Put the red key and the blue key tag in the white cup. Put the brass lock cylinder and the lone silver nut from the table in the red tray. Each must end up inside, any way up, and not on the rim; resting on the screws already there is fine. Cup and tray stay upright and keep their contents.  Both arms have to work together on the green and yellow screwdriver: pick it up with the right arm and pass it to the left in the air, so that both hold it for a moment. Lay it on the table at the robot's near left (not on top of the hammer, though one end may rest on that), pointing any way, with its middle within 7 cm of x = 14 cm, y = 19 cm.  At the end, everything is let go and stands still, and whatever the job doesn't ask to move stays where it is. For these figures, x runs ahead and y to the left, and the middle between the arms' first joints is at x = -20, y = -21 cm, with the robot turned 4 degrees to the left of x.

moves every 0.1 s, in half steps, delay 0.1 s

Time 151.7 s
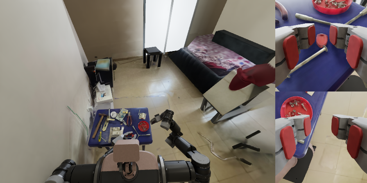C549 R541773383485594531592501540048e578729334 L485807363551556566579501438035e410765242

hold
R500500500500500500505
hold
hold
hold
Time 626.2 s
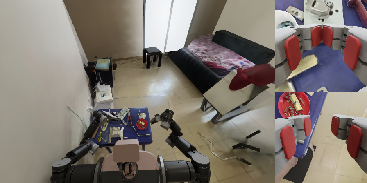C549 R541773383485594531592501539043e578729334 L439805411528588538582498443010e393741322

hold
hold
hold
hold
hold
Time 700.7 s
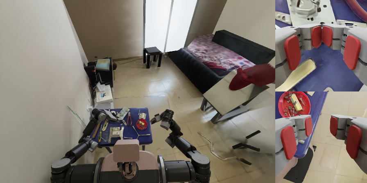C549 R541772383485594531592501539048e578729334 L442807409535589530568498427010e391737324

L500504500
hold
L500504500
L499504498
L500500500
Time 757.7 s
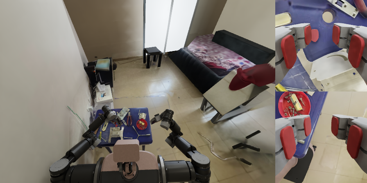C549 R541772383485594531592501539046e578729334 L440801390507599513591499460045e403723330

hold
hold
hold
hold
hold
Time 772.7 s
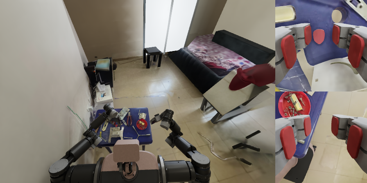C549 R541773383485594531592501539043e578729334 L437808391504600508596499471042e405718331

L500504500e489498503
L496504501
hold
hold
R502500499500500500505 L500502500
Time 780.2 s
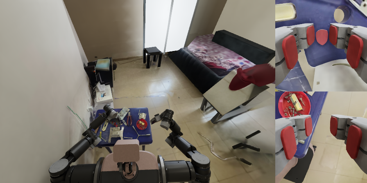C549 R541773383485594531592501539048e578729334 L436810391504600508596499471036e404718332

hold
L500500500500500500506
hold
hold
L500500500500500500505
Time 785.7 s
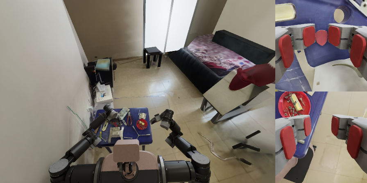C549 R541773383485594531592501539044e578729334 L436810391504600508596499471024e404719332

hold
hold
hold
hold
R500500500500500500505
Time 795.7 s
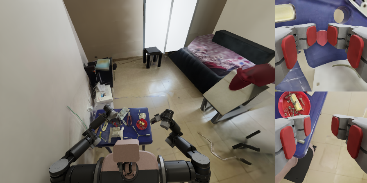C549 R541773383485594531592501539047e578729334 L437810391504600509596499471022e404719331

hold
R500500500500500500505
hold
hold
hold
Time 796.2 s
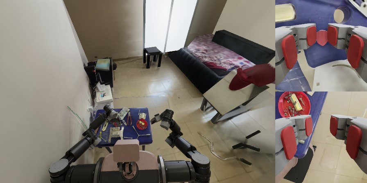C549 R541773383485594531592501539046e578729334 L437810391504600509596499471022e404719331

hold
hold
hold
hold
hold
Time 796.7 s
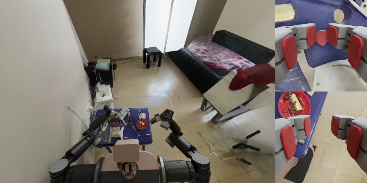C549 R541773383485594531592501539047e578729334 L437810391504600509596499471022e404719331

hold
R500500500500500500506
hold
hold
hold
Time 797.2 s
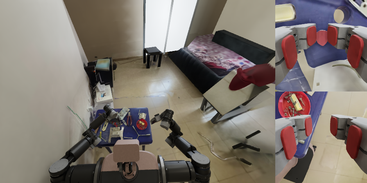C549 R541773383485594531592501539047e578729334 L437810391504600509596499471022e404719331

hold
hold
hold
hold
hold
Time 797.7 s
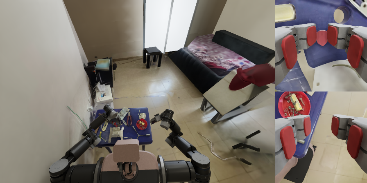C549 R541773383485594531592501539048e578729334 L437810391504600509596499471022e404719331

hold
R500500500500500500505
hold
hold
hold
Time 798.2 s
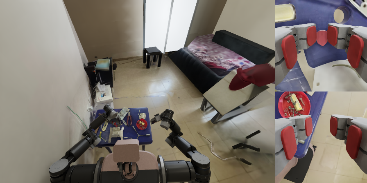C549 R541773383485594531592501539045e578729334 L437810391504600509596499471022e404719331

hold
hold
hold
R500500500500500500505
hold
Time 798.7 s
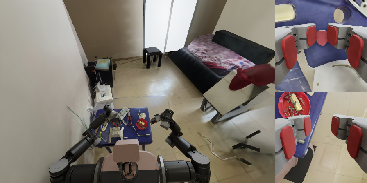C549 R541773383485594531592501539047e578729334 L437810391504600509596499471022e404719331

hold
R500500500500500500505
hold
hold
hold
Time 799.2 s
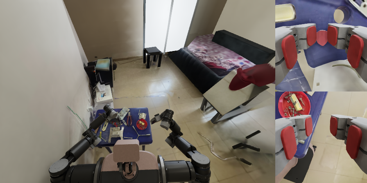C549 R541773383485594531592501539045e578729334 L437810391504600509596499471022e404719331

hold
hold
hold
R500500500500500500506
hold
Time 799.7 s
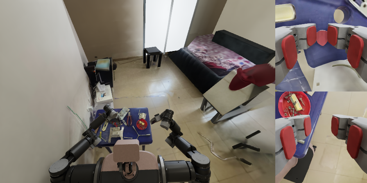C549 R541773383485594531592501539048e578729334 L437810391504600509596499471022e404719331

L500498500
R500500500500500500505 L500496500
L500494500
L500494500
L500494500
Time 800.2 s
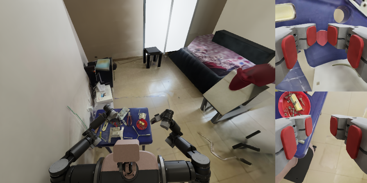C549 R541773383485594531592501539045e578729334 L436810391504600508596499471022e404719332

L500494500
hold
hold
hold
hold
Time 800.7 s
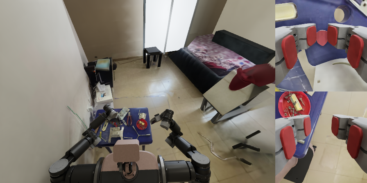C549 R541773383485594531592501539047e578729334 L436809391503600508596499471022e404718332

hold
R500500500500500500505
hold
hold
hold
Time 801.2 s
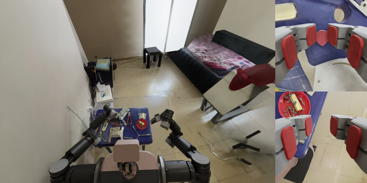C549 R541773383485594531592501539046e578729334 L436809391503600508596499471022e404718332

hold
hold
hold
R500500500500500500505
hold
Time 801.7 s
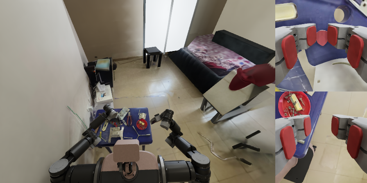C549 R541772383485594531592501539047e578729334 L436809391503600508596499471022e404718332

hold
R500500500500500500505
hold
hold
hold
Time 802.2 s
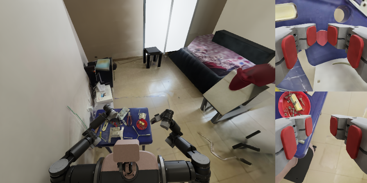C549 R541772383485594531592501539047e578729334 L436809391503600508596499471022e404718332

hold
hold
hold
R500500500500500500505
L500498500
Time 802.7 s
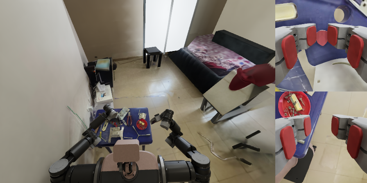C549 R541772383485594531592501539048e578729334 L436809391503600508596499471022e404718332

hold
hold
hold
hold
hold
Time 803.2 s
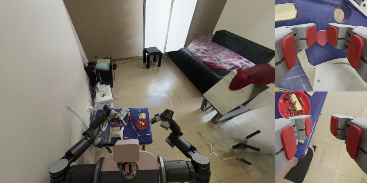C549 R541772383485594531592501539044e578729334 L436809391503600508596499471022e404718332

R500500500500500500505
hold
hold
R500500500500500500505
hold
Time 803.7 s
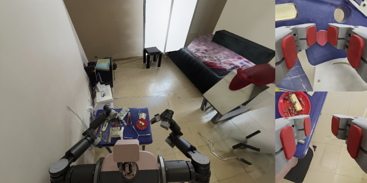C549 R541772383485594531592501539048e578729334 L436809391503600508596499471022e404718332

hold
L500492500
L500482500
L501460502
L501444502
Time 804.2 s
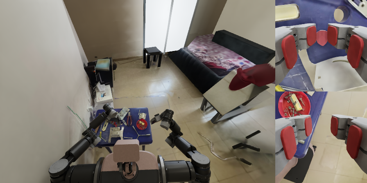C549 R541772383485594531592501539044e578729334 L435805391503600508596499471022e404715332

R498500501500500500505 L500434506
L498432509502500499500
L491446526508498498500
L486464542513498496500
L478482557516496497500
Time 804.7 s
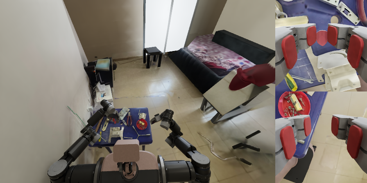C549 R541772383485594531592501539048e578729334 L435791395505599512596499471022e403708333

L474494566518496497500
L473498569519496494500
L471500569519494494500
L471500569520494496500e484536494
L473500569520496496500e485536492
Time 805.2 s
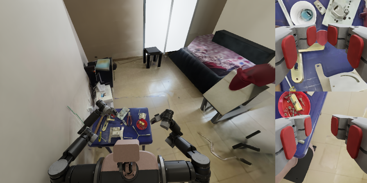C549 R541773383485594531592501539045e578729334 L429789413508595529597499476022e396713333

R500500500500500500505 L477502561517496495500
L478500557517496495500
L483500541511496497500
L489502524506498498500
L495502510
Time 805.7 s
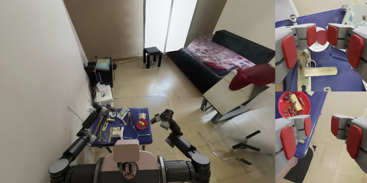C549 R541773383485594531592501539048e578729334 L424789427511590543598498479022e392719332

hold
hold
R500500500500500500505
hold
hold
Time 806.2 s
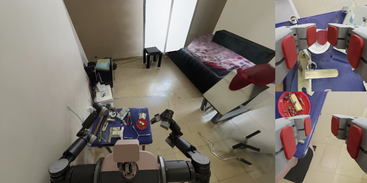C549 R541773383486594531592501539045e578729334 L423789428511590543598498479022e392720332

R500500500500500500505
hold
hold
hold
hold
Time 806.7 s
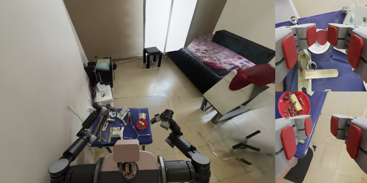C549 R541773383486594531592501539047e578729334 L423789428511590543598498479022e392720332

hold
hold
R500500500500500500505
hold
hold
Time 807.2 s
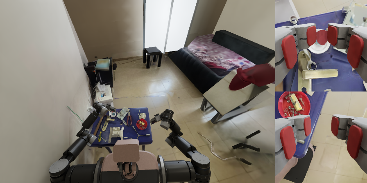C549 R541773383486594531592501539045e578729334 L423789428511590543598498479022e392720332

hold
hold
hold
hold
R500500500500500500505
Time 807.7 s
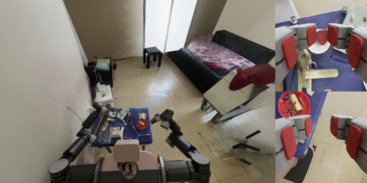C549 R541773383486594531592501539046e578729334 L423789428511590543598498479022e392720332

hold
hold
R500500500500500500505
hold
hold
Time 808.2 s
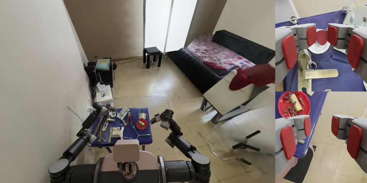C549 R541773383486594531592501539046e578729334 L423789428511590543598498479022e392720332

hold
hold
hold
hold
R500500500500500500505
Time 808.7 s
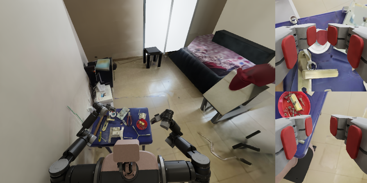C549 R541773383486594531592501539046e578729334 L423789428511590543598498479022e392720332

hold
hold
R500500500500500500505
hold
hold
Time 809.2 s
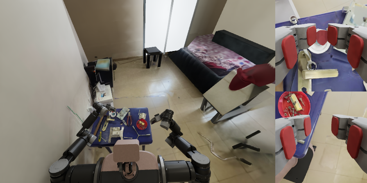C549 R541773383486594531592501539044e578729334 L423789428511590543598498479022e392720332

hold
hold
hold
hold
R500500500500500500505
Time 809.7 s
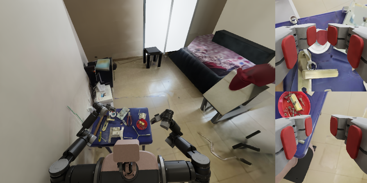C549 R541773383486594531592501539049e578729334 L423789428511590543598498479022e392720332

hold
hold
hold
hold
hold
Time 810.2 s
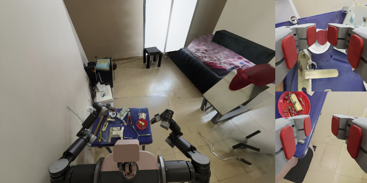C549 R541773383486594531592501539045e578729334 L423789428511590543598498479022e392720332

hold
R500500500500500500505
hold
hold
hold
